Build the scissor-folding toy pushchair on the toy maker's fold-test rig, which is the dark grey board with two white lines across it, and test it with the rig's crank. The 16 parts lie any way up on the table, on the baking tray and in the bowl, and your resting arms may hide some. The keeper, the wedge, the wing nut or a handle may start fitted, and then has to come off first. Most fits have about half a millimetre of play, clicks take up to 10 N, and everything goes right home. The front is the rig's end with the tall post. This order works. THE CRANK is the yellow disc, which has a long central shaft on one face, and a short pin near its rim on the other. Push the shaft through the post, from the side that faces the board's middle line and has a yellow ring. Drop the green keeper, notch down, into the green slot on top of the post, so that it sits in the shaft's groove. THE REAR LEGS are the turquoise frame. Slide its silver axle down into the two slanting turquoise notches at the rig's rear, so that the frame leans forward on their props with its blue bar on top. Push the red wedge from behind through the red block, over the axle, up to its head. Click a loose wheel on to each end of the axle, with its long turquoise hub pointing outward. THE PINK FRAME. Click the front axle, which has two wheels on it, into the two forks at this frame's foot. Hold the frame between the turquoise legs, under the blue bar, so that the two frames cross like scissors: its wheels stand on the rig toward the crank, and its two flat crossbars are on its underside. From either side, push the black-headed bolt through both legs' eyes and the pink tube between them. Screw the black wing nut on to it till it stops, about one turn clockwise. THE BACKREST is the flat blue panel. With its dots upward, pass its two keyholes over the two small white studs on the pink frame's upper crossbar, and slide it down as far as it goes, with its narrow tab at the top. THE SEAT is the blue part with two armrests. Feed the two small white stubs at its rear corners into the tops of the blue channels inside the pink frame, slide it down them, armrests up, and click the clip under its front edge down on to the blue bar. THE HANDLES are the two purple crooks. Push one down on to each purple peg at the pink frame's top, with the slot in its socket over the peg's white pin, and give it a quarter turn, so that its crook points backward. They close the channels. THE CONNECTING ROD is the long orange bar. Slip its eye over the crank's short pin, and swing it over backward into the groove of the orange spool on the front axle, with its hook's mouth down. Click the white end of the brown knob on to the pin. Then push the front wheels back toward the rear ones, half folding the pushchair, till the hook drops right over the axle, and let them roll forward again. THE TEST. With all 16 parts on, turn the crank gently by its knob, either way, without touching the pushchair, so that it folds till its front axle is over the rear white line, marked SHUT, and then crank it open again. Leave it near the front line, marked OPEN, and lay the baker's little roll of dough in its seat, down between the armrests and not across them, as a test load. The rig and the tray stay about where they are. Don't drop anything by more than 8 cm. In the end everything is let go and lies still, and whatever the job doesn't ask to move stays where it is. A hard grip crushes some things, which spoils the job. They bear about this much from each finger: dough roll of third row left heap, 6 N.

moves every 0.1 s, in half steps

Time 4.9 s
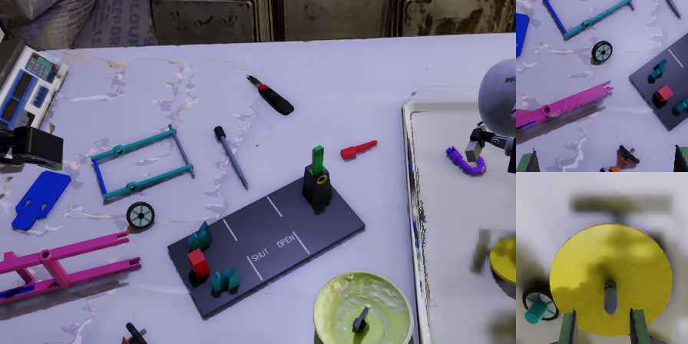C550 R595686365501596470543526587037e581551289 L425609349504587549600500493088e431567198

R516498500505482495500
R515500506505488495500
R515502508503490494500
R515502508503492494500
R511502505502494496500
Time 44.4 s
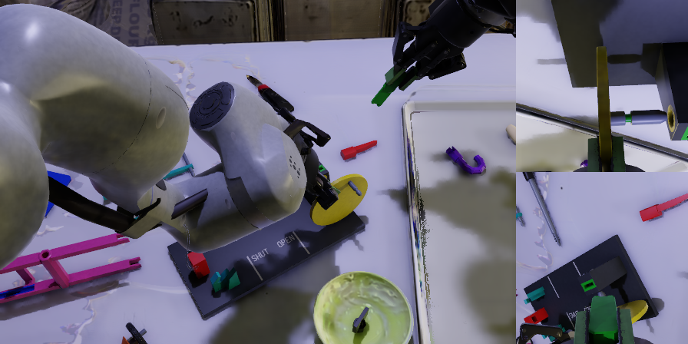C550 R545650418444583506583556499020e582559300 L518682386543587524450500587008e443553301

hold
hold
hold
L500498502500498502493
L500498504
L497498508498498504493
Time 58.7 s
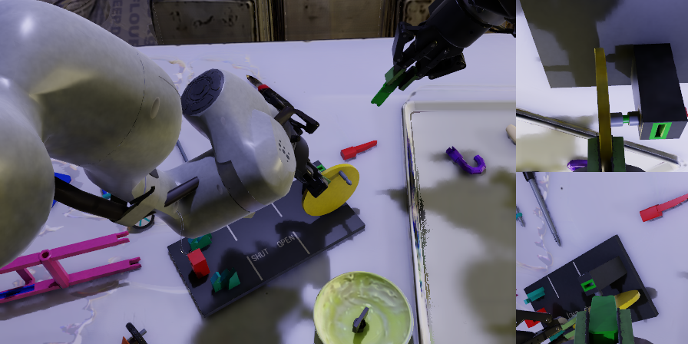C550 R545650418444583506583556499020e582559300 L514681391543587524450501587008e443553302

hold
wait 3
L499498506
L499496512504498498493
L498494518506498497493
L498494520506498497493
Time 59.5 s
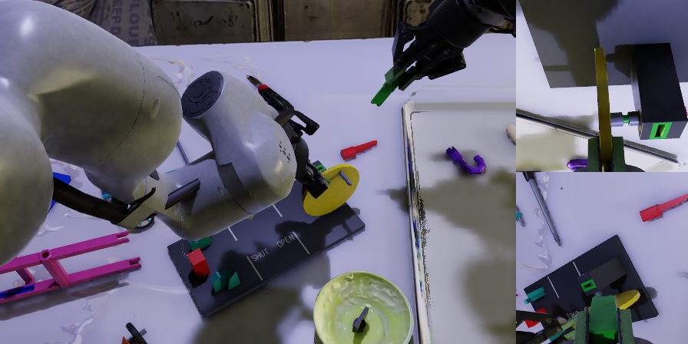C550 R545650418444583506583556499020e582559300 L514681391543587525450500587008e442553302

L496498518506498497493
L492502517504498496493
L488506515504496496493
L488506515504496496493
L492506517505496495493
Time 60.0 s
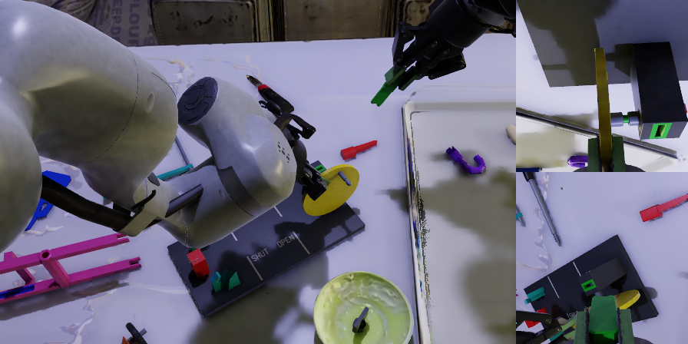C550 R545650418444583506583556499020e582559300 L514681391545585527450499587008e440554303

L498506520505496495493
L494502519505496495493
L490498517505496495493
L488492515505498495493
L488492515504498496493
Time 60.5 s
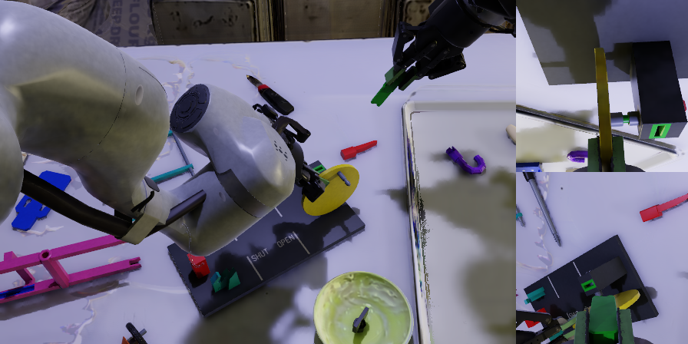C550 R545650418444583506583556499020e582559300 L513681390547584528450499587008e437555305

L492494519504496496493
L495496524504496496493
L497498528504496496493
L491498527504496496493
L485498526505496495493
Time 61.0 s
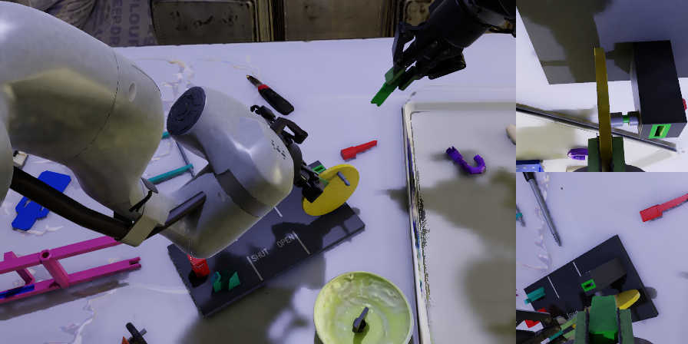C550 R545650418444583506583556499020e582559300 L513681390548583528450500587008e435555306

L481500526505496495493
L477500525505496495493
L478502530507496495493
L480506534506496497493
L481508538506494497493
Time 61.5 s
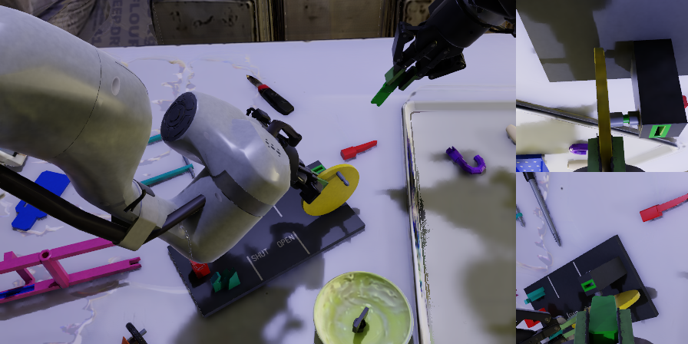C550 R545650418444583506583556499020e582559300 L513681390551581529451500587008e431557308

L479502540506494497493
L500500500500500500493
hold
hold
hold
L501500506500498504493
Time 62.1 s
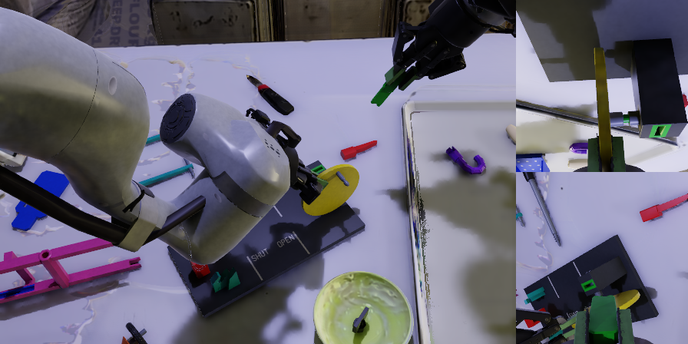C550 R545650418444583506583556499020e582559300 L513681390551581529451500587008e431557309

L503498512497498508493
L502498514497496508493
L504496521495494507493
L503496527495492507493
L503496527495494507493
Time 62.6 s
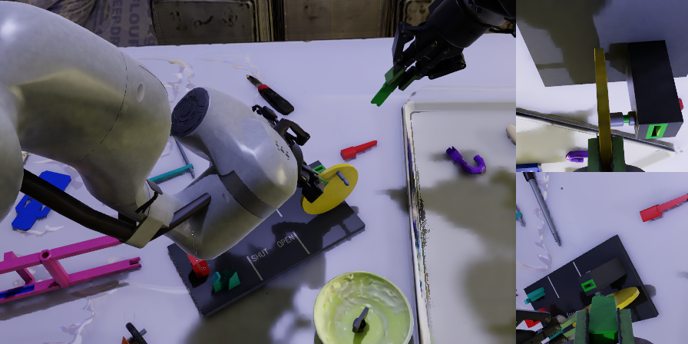C550 R545650418444583506583556499020e582559300 L513681391546584530450497587008e438555305

L500496520495496505493
L497496510496498504493
L494496503494498501493
L490496503
L494500503494498503493
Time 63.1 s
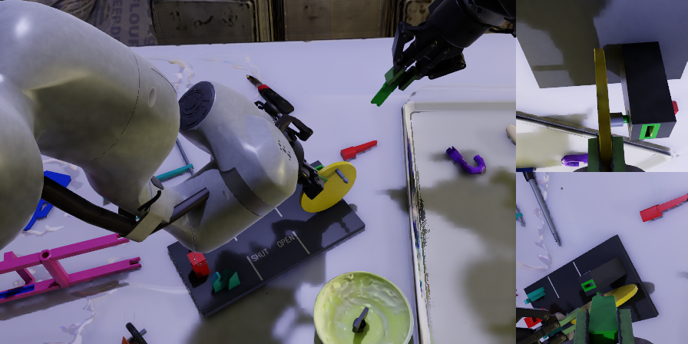C550 R545650418444583506583556499020e582559300 L513681392544585529450497586008e441554304

L499504506493498505493
L501506508493498505493
L501500508495498505493
L501494508494498503493
L501490508494498503493
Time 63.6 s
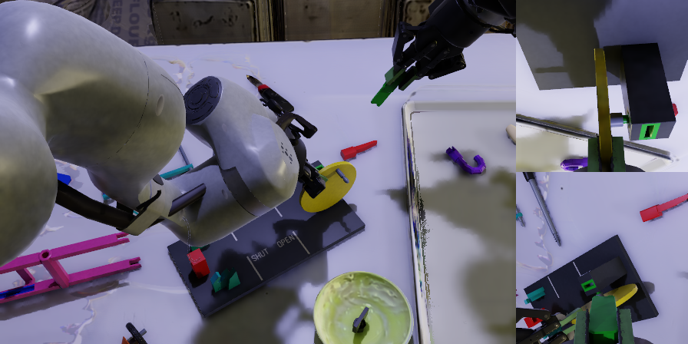C550 R545650418444583506583556499020e582559300 L513681392542586528449497586008e443554302

L501484508494500503493
L501490510496500504493
L503496512496498504493
L504502517495498505493
L504504519495498505493
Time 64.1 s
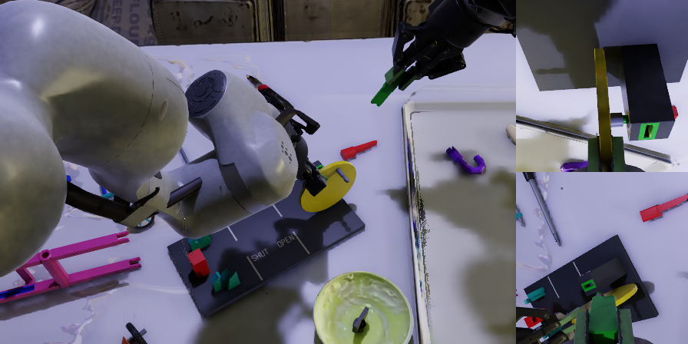C550 R545650418444583506583556499020e582559300 L513681393541587527449497586008e444553302

L500500516496498504493
L497496512496500504493
L495492509494500503493
L491488509494500503493
L491494511495498505493
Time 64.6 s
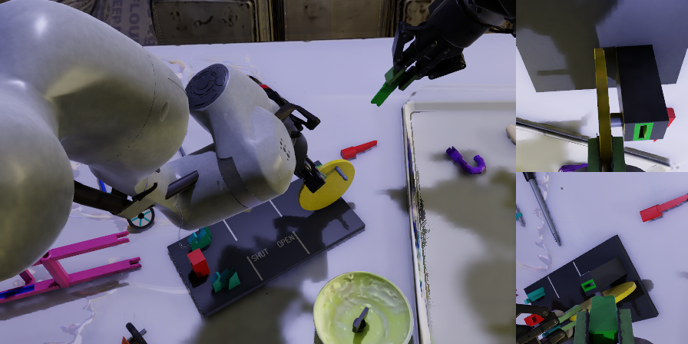C550 R545650418444583506583556499020e582559300 L512681394539588526450498586008e445553301

L490500513495498505493
L488504515495498507493
L492500519495498505493
L493498521495498505493
L495494526495498505493
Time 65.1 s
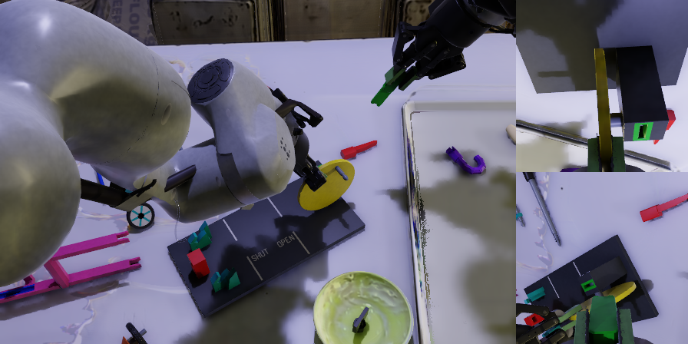C550 R545650418444583506583556499020e582559300 L512681394538589524450498586008e446553301

L499490528495498505493
L499490528497498506493
L494496530497498506493
L492500531499498506493
L488506531499498506493
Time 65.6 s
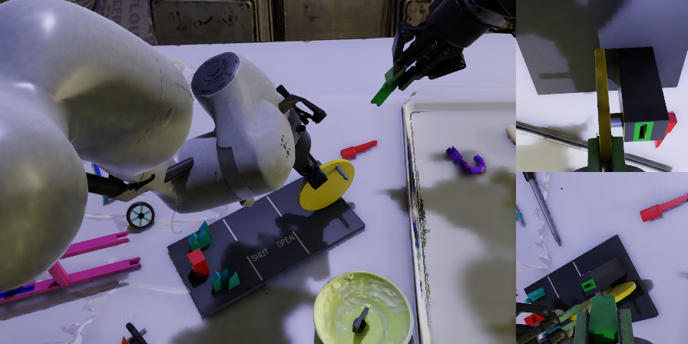C550 R545650418444583506583556499020e582559300 L513681394536590522450499587008e447553300

L488508531499498506493
L486504533499498506493
L486498535497498506493
L486492537497498508493
L483486538497496508493
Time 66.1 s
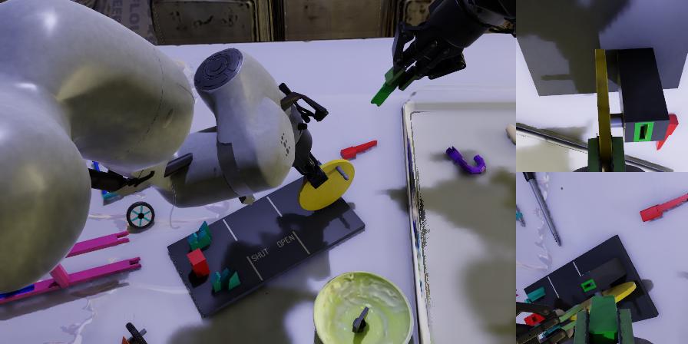C550 R545650418444583506583556499020e582559300 L513681394535591521451499587008e448553300

L480492536499496508493
L476496535499496508493
L474498533501496508493
L480498536499496508493
L485498539499496508493
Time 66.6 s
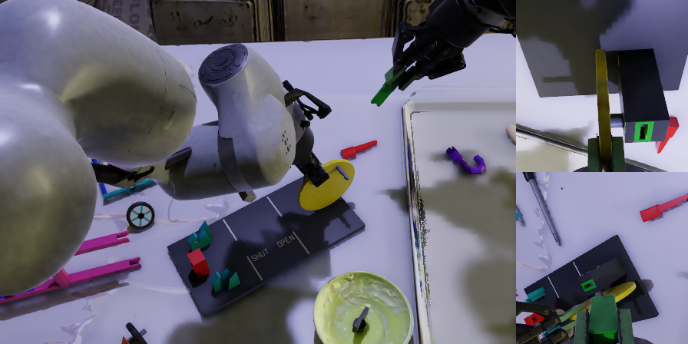C550 R545650418444583506583556499020e582559300 L513681394534592520451500587008e449553300

L489498543499496508493
L495498546499496508493
L488496547501496508493
L482496548503496508493
L476496552503494508493
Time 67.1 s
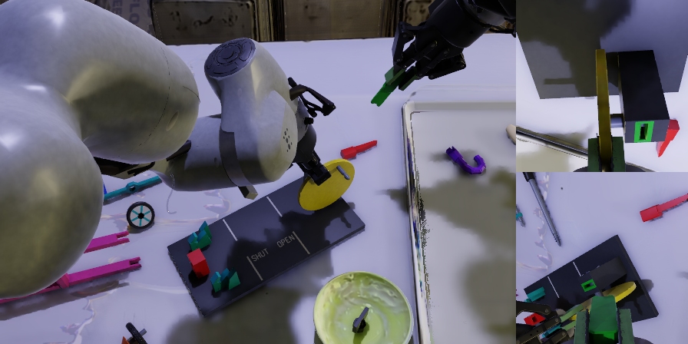C550 R545650418444583506583556499020e582559300 L513681394532593518451500587008e449553300

L476496552503494508493
L476494550503494508493
L478496548501496510493
L481496544501496510493
L481496544501496508493
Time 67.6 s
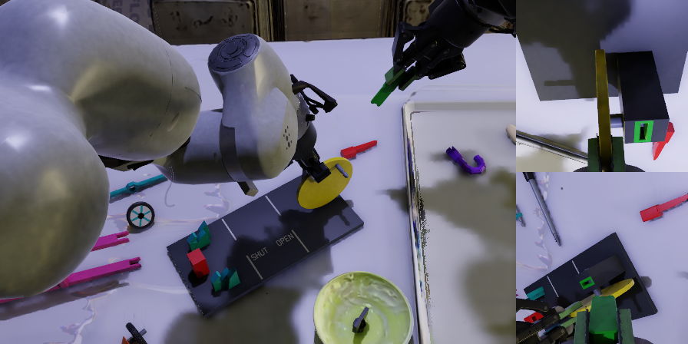C550 R545650418444583506583556499020e582559300 L512680395530594518450499586008e450554300

L481496542503496506493
L481496542503498506493
L481496542503498506493
L481496542503498506493
L481496542503498506493
L481496542503498506493
L488504533511498493493
L495510524516498480493
L486502518519498478493
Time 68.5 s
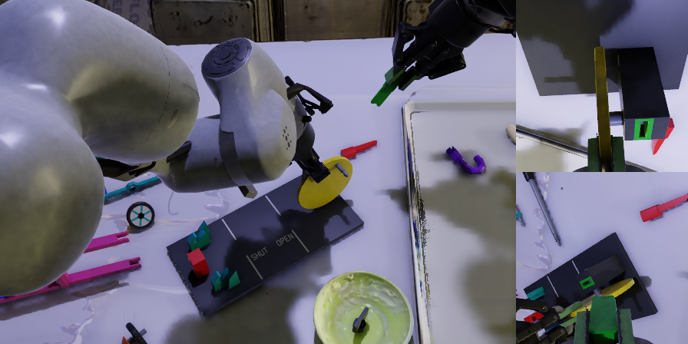C550 R545650418444583506583556499020e582559300 L513680395534592520449500586008e449554300

L475494511516498482492
L476502513511498489493
L478510514509498491493
L486502518509498493493
L495492524507498493493
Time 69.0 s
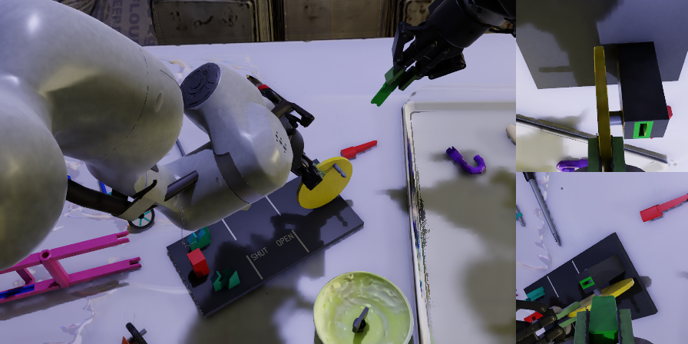C550 R545650418444583506583556499020e582559300 L512681395542587526450499586008e443554303

L489502523507498495493
L485514522509498493493
L483502524509498493493
L481488526509498491493
L477494521507496491493
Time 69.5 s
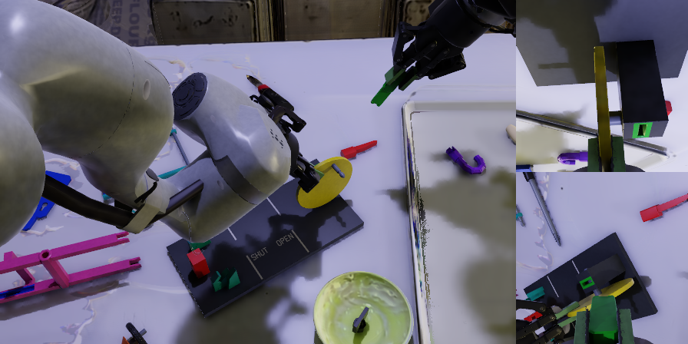C550 R545650418444583506583556499020e582559300 L511681395546584528450499587008e439555305

L472502519509496491493
L481502524509496493493
L489502529507496495493
L494500532506496497493
L496500532506496497493
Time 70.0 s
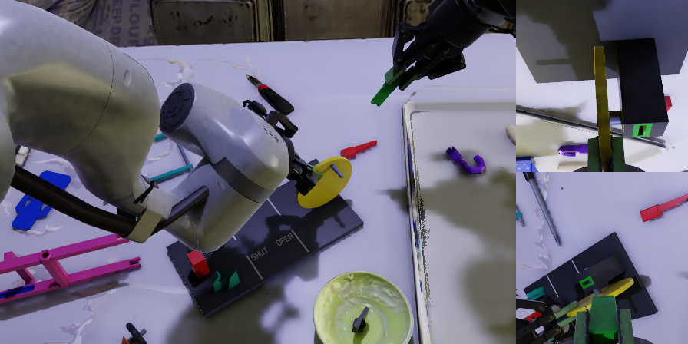C550 R545650418444583506583556499020e582559300 L511681395550582530450499587008e434557308

L490500533506496497493
L484498534507494495493
L477498538509494493493
L475498537509494493493
L475498537509494493493
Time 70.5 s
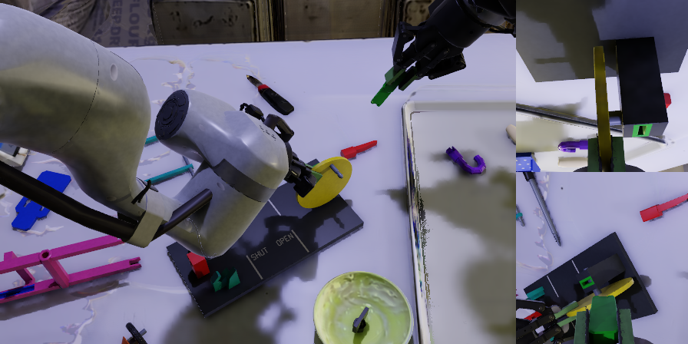C550 R545650418444583506583556499020e582559300 L511681395552580531450498587008e430558310

L475498537509494493493
L475498537509494495493
L477496538506494497493
L477496538506492497493
L477496538504492498493
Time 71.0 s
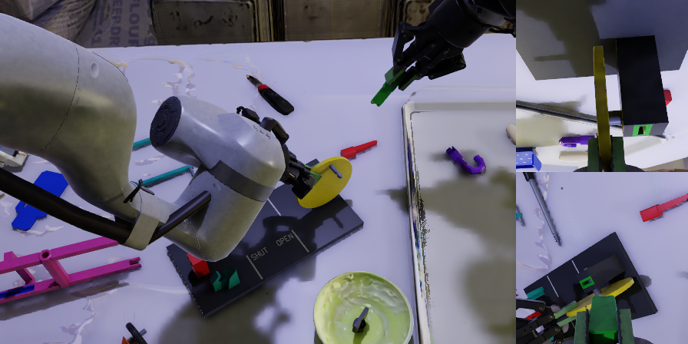C550 R545650418444583506583556499020e582559300 L511682394554578532451498587008e425561313

L477496538504492498493
L477496538504492498493
L477496538504492498493
L477496538504492498493
L483498528504492500493
L488498519504494502493
L493498511504494502493
L493498511504494502493
L490498515506492503493
